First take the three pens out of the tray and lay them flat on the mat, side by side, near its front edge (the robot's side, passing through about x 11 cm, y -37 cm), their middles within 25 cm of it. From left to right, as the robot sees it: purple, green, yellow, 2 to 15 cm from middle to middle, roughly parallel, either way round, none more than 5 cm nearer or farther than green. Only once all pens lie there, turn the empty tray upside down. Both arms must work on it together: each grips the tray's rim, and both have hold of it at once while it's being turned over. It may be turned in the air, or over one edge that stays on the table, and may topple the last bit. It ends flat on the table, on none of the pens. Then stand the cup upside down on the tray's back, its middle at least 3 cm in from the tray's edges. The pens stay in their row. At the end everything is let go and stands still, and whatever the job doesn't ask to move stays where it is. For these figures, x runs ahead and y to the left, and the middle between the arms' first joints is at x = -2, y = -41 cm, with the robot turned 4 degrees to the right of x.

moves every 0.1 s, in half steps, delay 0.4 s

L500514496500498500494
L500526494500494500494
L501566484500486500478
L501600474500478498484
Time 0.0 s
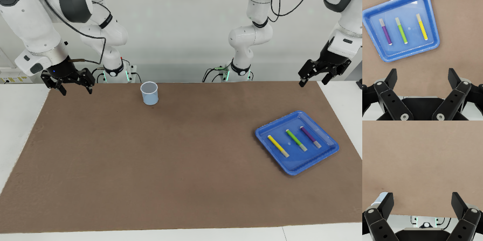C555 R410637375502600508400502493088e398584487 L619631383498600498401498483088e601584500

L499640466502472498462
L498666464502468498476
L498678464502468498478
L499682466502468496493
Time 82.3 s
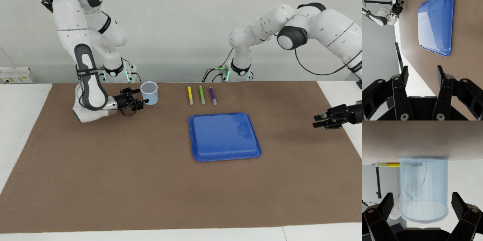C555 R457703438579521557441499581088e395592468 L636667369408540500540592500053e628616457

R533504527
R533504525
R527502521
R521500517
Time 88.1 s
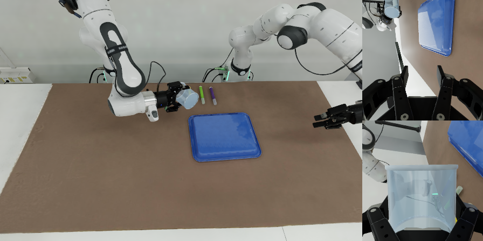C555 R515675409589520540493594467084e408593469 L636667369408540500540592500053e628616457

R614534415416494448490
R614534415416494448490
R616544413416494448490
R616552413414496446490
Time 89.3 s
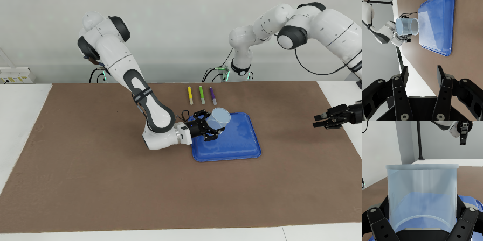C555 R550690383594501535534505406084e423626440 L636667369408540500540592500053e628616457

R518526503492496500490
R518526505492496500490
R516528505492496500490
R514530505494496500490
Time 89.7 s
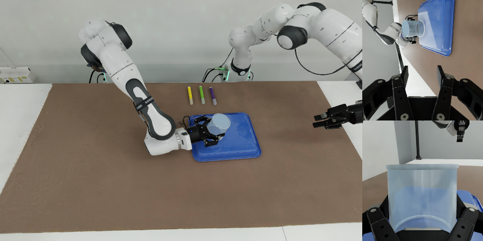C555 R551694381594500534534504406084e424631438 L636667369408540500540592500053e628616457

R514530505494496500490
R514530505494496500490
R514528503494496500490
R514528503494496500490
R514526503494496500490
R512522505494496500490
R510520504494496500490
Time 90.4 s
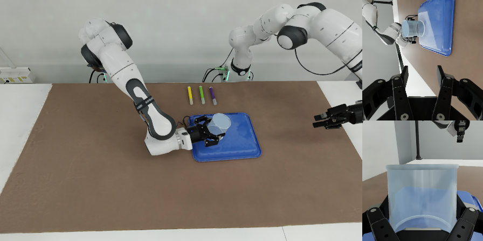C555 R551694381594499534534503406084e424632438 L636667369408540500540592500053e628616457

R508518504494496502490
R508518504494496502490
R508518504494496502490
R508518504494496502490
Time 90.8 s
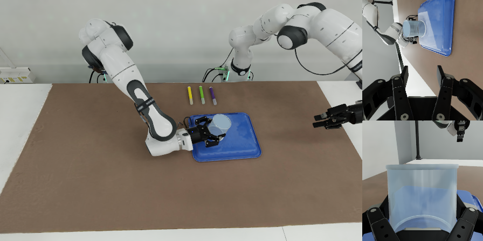C555 R552695381594499534534503406084e424633438 L636667369408540500540592500053e628616457

R508520504494496502490
R508518504
R508514502
R506510500
R504508500
R504506500
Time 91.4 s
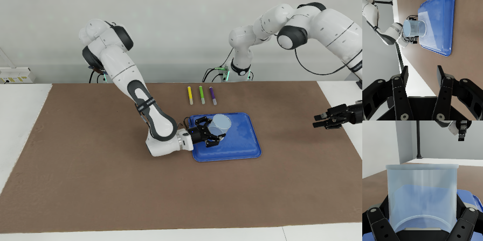C555 R552696381594500535535502406084e425633437 L636667369408540500540592500053e628616457

R504506500
R502508500
R502508502
R504508502
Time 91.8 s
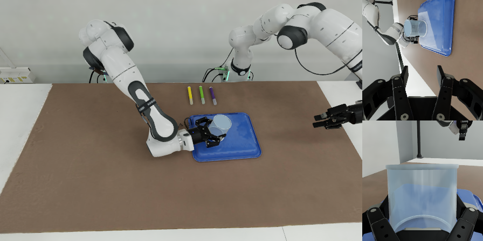C555 R553696381594500535535501406084e425634437 L636667369408540500540592500053e628616457

R502508502
R502508502
R504508502
R502508502
R502508502498500500514
R502508502
R502508502
R502506502
R504506502
R502506500
R502506500
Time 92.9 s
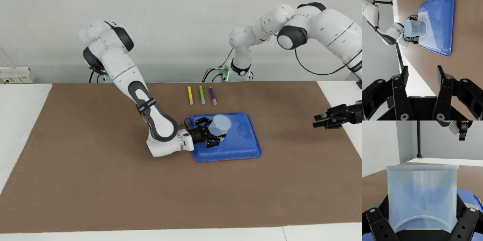C555 R553696381594500535535501406088e425634437 L636667369408540500540592500053e628616457

R502506500
R502506500
R502506500
R502506500
R500498498
R498492498
R496474496
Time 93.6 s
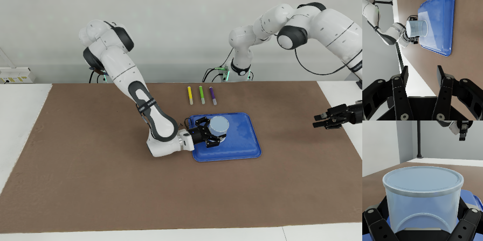C555 R553697382594500535535501406088e425634437 L636667369408540500540592500053e628616457

R494460496
R490442498
R486430499
R472410499
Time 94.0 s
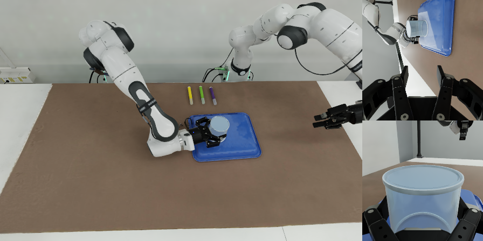C555 R553697381594500535535500406088e425634437 L636667369408540500540592500053e628616457

R460398496504498506500
R426386491506498506500
R395380485506496506500
R378388487508496506500
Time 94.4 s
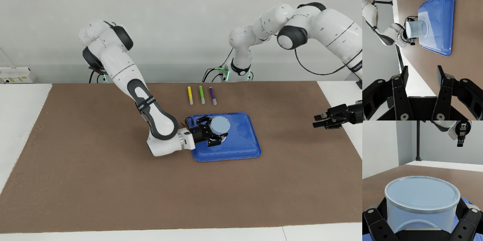C555 R554689379594499534534498406088e424631438 L636667369408540500540592500053e628616457

R374400489508498506500
R400428500508498508500
R427452511508498508500
R457476522508496508500
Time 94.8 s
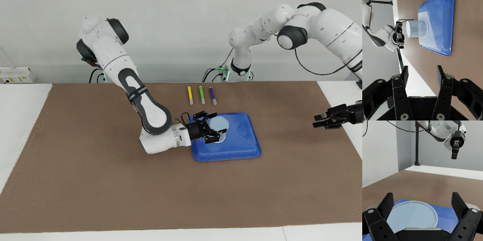C555 R544672373594498534534497406088e419624440 L636667369408540500540592500053e628616457

R477490527508496506500
R485496527508496506500
R485498525508498506500
R485496521506498506500
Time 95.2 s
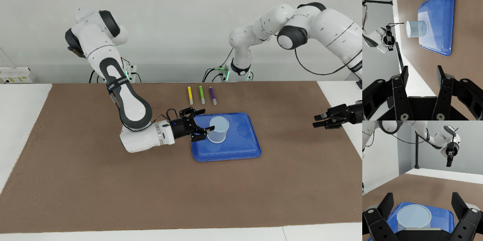C555 R533663370594499534534497406088e412618442 L636667369408540500540592500053e628616457

R485494521506498506500
R485492519506498506500
R485492519506498506500
R485492519506498506500
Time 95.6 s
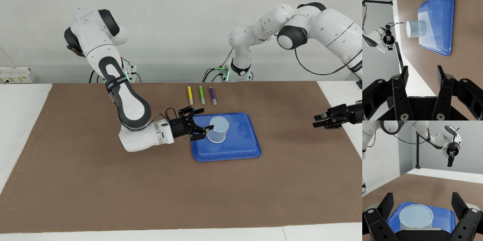C555 R533663370594499535534498406088e412617442 L636667369408540500540592500053e628616457

R485492519506498506500
R485492519506498506500
R485494519506498506500
R485496513
R490498508
R494500504
R496502502
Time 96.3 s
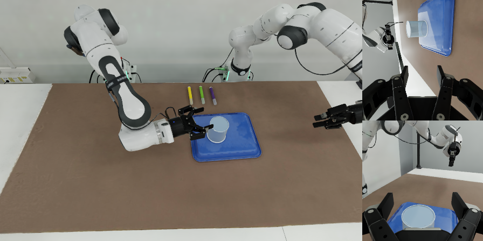C555 R532662372594500535535500406088e412616443 L636667369408540500540592500053e628616457

hold
hold
hold
hold
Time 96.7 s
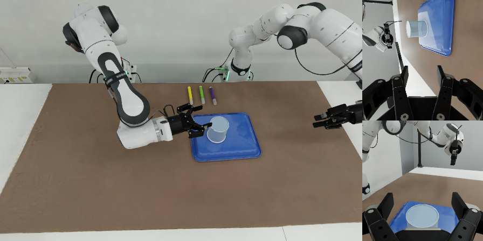C555 R531662373593501535535501406088e411614444 L636667369408540500540592500053e628616457

R502496500
R502496500
hold
hold
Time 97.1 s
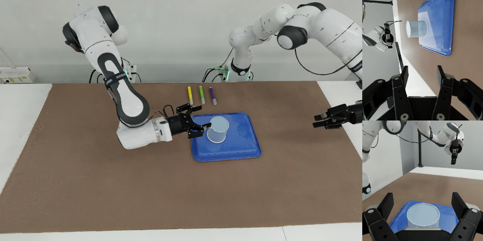C555 R530663373593501536536501407088e411614444 L636667369408540500540592500053e628616457

hold
hold
hold
hold
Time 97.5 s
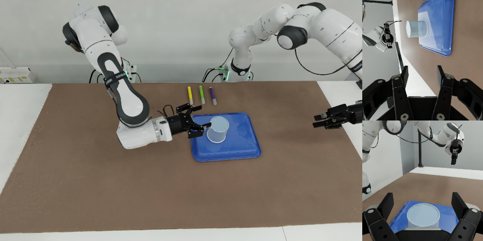C555 R530662373593501536536501407088e411614444 L636667369408540500540592500053e628616457

hold
hold
hold
hold
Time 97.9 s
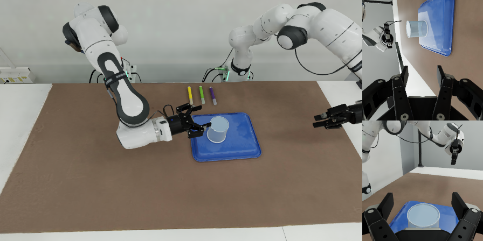C555 R530662373593501536536501407088e411614444 L636667369408540500540592500053e628616457

hold
hold
hold
hold
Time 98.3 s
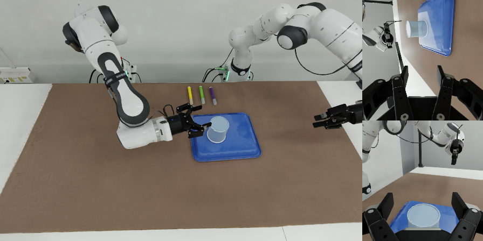C555 R531662373593501536536501407088e411614444 L636667369408540500540592500053e628616457

done
